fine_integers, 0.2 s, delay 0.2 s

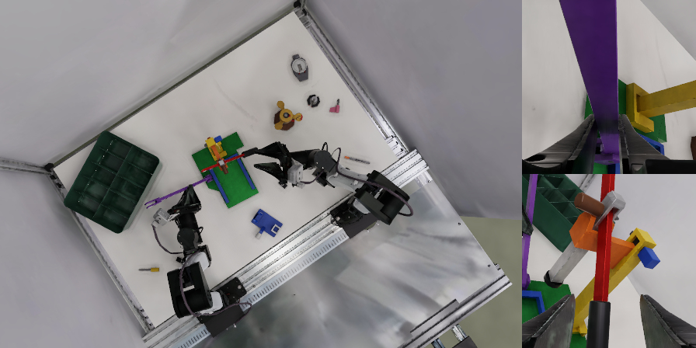R 325 -87 222, 43 88 17, 68 -45 58, 49. L 389 168 89, 95 -26 -14, -5 -60 80, 14. Camera 205 -15 1425, 6 -4 -100, -56 -83 0
32460,-8694,22151,-11639,-13945,-20997,4890,38940,16806,8876,18332,6329,13858,1382

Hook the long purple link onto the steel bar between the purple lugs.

32447,-8672,22174,-11635,-13947,-20996,4902,39007,14867,10982,20202,4397,15689,0
